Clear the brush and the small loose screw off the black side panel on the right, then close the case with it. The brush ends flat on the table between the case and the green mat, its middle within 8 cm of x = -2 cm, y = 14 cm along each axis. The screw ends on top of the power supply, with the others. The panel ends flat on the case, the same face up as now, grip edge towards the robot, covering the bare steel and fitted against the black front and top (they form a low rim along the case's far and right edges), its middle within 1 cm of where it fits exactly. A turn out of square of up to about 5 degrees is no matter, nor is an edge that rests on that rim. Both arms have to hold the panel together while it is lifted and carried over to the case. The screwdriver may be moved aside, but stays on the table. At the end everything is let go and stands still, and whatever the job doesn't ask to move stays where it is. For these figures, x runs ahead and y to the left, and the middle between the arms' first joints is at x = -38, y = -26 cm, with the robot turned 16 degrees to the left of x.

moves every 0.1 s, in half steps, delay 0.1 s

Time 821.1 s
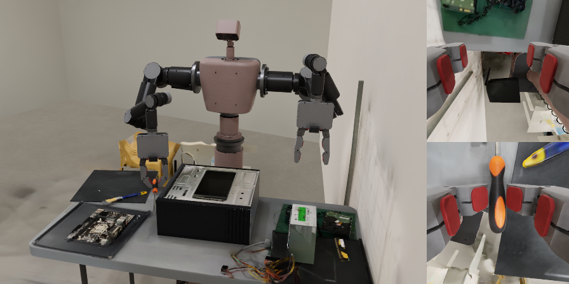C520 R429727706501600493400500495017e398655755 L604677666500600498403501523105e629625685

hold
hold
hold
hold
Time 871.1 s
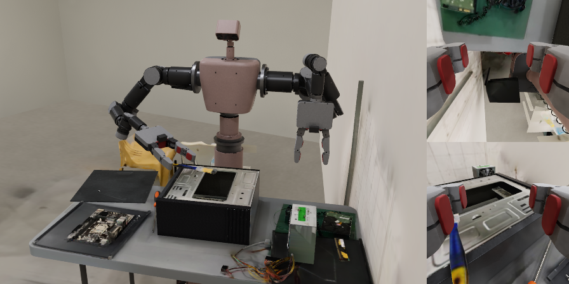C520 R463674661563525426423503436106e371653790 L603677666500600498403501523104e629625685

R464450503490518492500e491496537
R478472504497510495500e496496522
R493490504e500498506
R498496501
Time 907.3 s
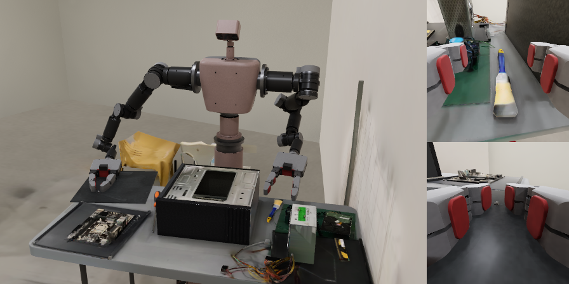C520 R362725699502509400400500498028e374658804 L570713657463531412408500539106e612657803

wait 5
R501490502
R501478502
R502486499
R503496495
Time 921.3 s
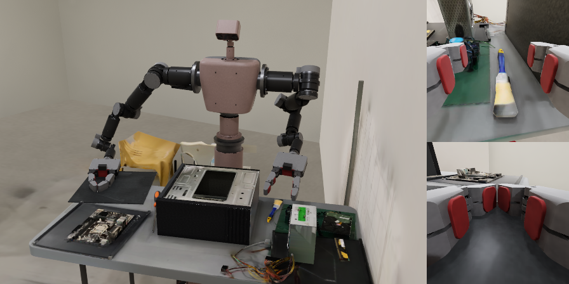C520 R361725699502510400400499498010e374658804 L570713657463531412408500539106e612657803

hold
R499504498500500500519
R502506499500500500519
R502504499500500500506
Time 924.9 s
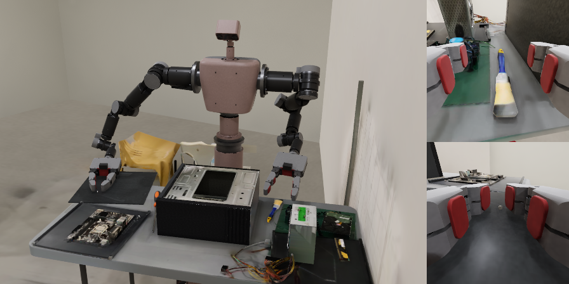C520 R363724698503510401400499497029e372656806 L570713657463531412408500539106e612657803

R499504498
R500504500
R500504500500500500505
R500504500
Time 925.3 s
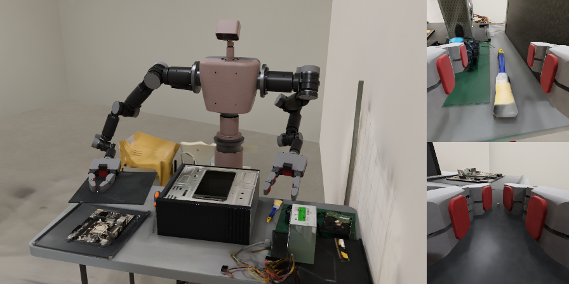C520 R362725698502510401400499498026e373657805 L570713657463531412408500539106e612657803

hold
R500502500
R500504500
R499506498
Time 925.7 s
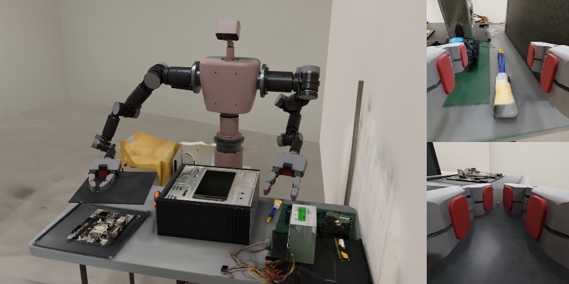C520 R362725698502510401400499497023e373658804 L570713657463531412408500539106e612657803

R499506498500500500505
hold
R500504500
hold
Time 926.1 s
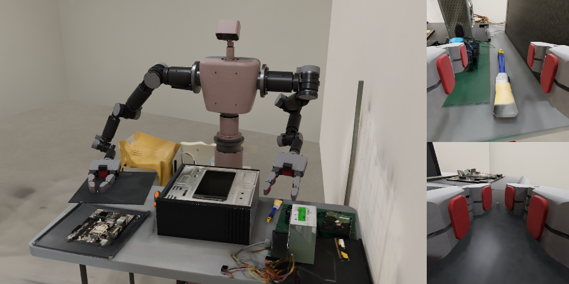C520 R362725697502509400400500497027e374659803 L570713657463531412408500539106e612657803

hold
hold
hold
hold
R500502500500500500484
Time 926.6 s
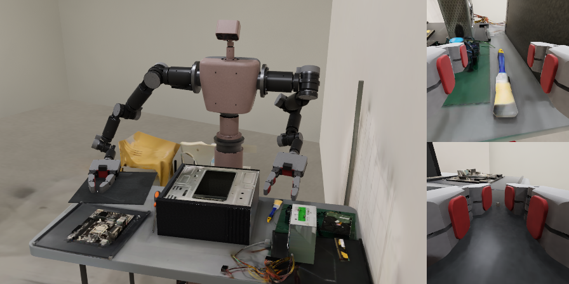C520 R362725697502509400400500497027e375659802 L570713657463531412408500539106e612657803

R501502502500500500484
hold
R500502500500500500505
hold
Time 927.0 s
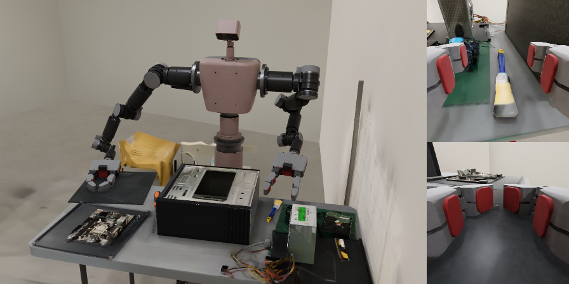C520 R362725697502509400400500498009e375659802 L570713657463531412408500539106e612657803

hold
hold
hold
hold
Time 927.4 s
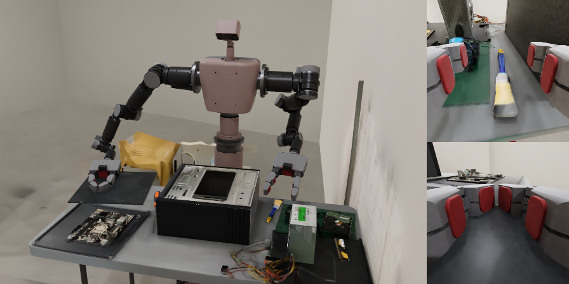C520 R362725697503509400400500497009e375659802 L570713657463531412408500539106e612657803

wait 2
R500492500
R500484500
R501478502
R501474502
R501474504
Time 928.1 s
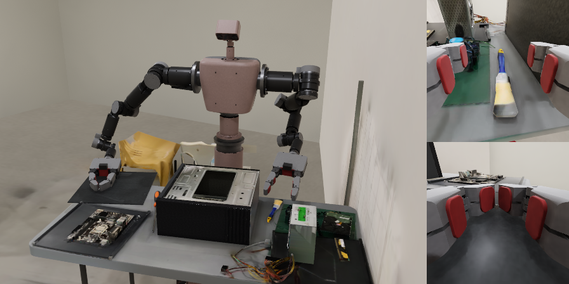C520 R363722697503510401400500497009e371654807 L570713657463531412408500539106e612657803

R501474502
R500472500
R501480502
R501492502
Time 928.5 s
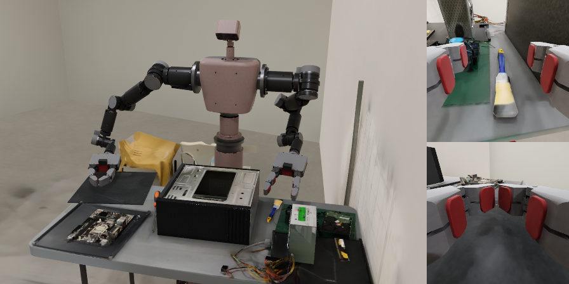C520 R363717697503510401400500497009e367649810 L570713657463531412408500539106e612657803

hold
hold
hold
R498508501
R500516500
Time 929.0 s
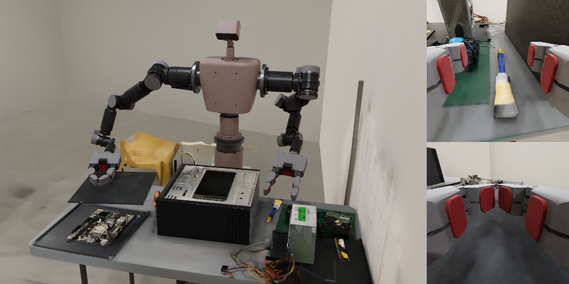C520 R362717698503510401400500497009e367649810 L570713657463531412408500539106e612657803

R499514498
R499512498
R500512500
R500510500
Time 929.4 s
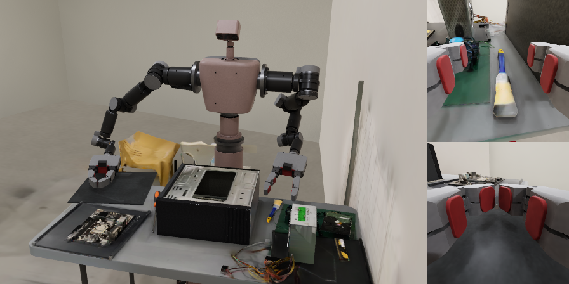C520 R362721698502510401400499498009e369652808 L570713657463531412408500539106e612657803

R500510500
R500508500
R499508498
R499508498
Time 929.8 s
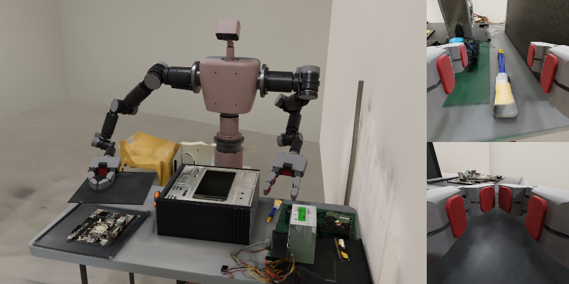C520 R362723698502510401400499498009e371654807 L570713657463531412408500539106e612657803

R500506500
hold
R500504500
R500504500
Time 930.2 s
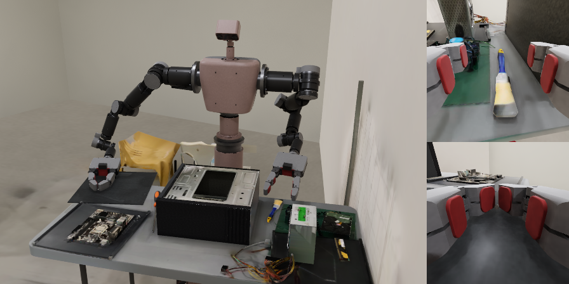C520 R362724698502510401400499498009e372656806 L570713657463531412408500539106e612657803

R501504498
R500504500
R500504500
R500504500
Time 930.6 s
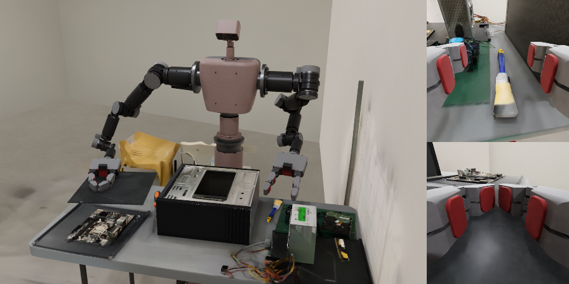C520 R362725698502510401400499498009e373657805 L570713657463531412408500539106e612657803

R500504500
hold
R499502498500500500520
R500504500500500500520
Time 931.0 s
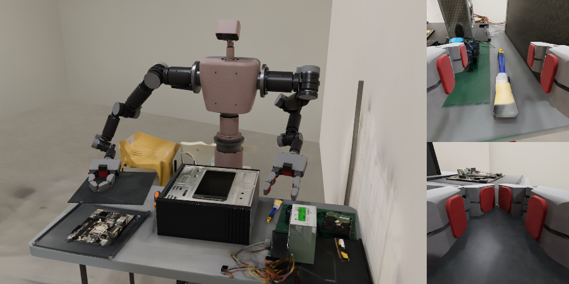C520 R362725697502510401400499498023e374658804 L570713657463531412408500539106e612657803

R502504499500500500505
R500506500
R500504500
hold
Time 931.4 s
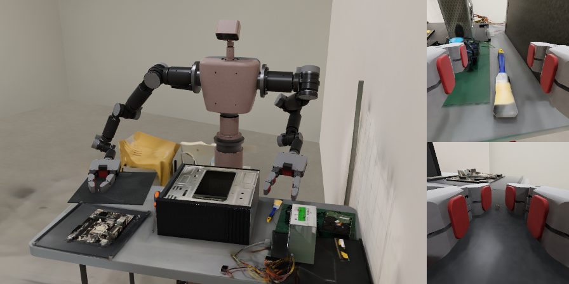C520 R362725697502509400400500498027e374659803 L570713657463531412408500539106e612657803

hold
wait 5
R500490500
R500480500
R502488508
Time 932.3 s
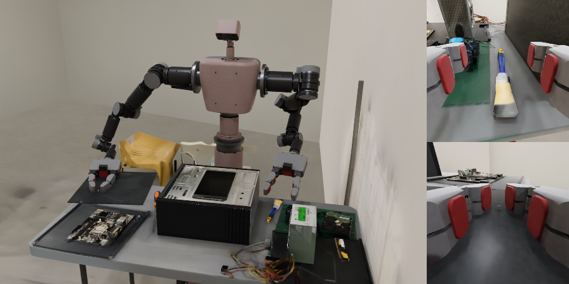C520 R363724697503510400400500497027e373657805 L570713657463531412408500539106e612657803

R503498510
R501500510
R500500508
R500500508
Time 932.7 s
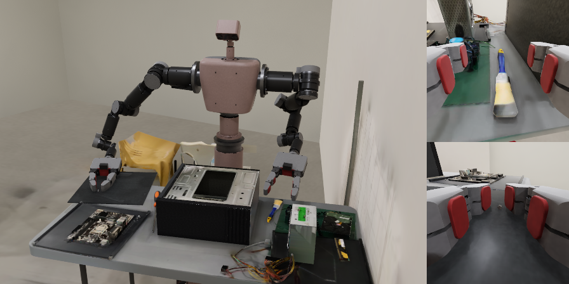C520 R363724699503510401400500497027e372656807 L570713657463531412408500539106e612657803

R500500508
R502500506
R500502500
R500504500
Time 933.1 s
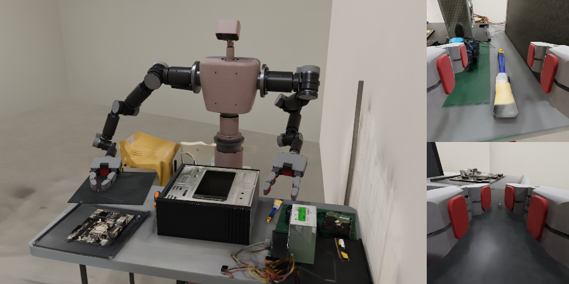C520 R362725701503511401400499497027e372656808 L570713657463531412408500539106e612657803

R500504500
R500504500
R500504500
R499502498
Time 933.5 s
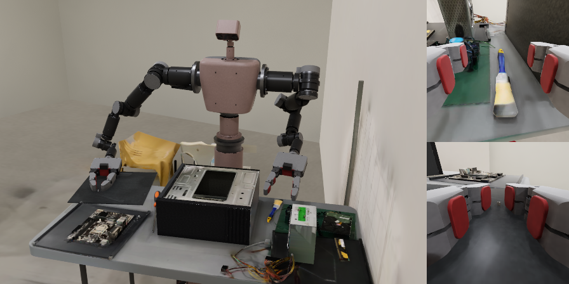C520 R362725701502510401400499497027e373657807 L570713657463531412408500539106e612657803

R499504498
R500504500
R500504500
R500504500
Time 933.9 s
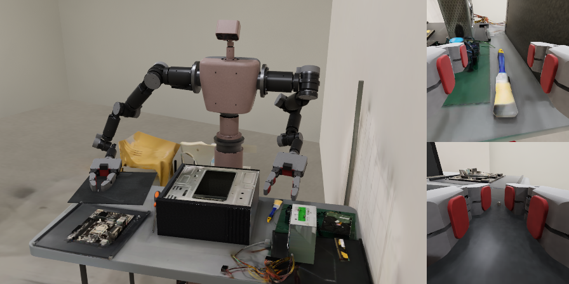C520 R362725700503509400400500497027e374658805 L570713657463531412408500539106e612657803

R500504500
R500506500
R500504500
hold
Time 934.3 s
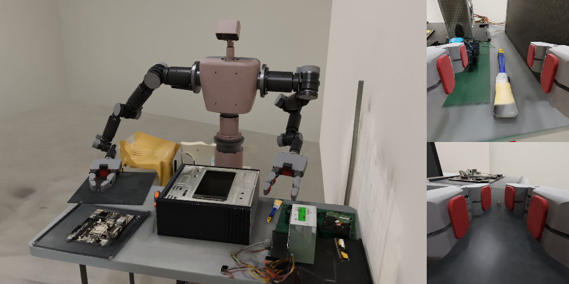C520 R362725700502509400400500498027e374658805 L570713657463531412408500539106e612657803

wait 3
R500490500
R500478500
R499486502
R498498501
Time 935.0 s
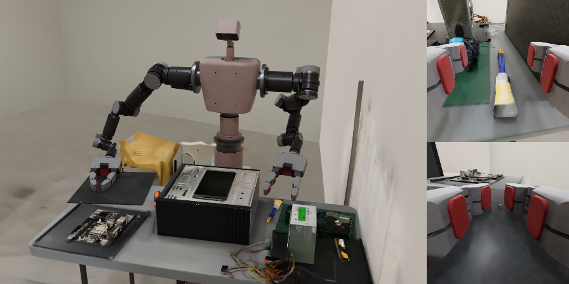C520 R363724700503510401400500497027e372656807 L570713657463531412408500539106e612657803

R499502498
R499504498
R500504500
R500504500
